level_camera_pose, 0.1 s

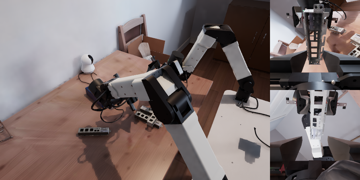R 66 448 642, -64 -17 -74, 44 71 -55, 50. L 5 488 631, 59 26 76, 45 68 -58, 36. Camera 628, 0 62 78, 100 0 0
R517612410436483426544571445050 L501622408559526576545568442036

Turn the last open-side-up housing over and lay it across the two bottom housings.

R516612411434482427544570444052 L501619407560525577545569443000
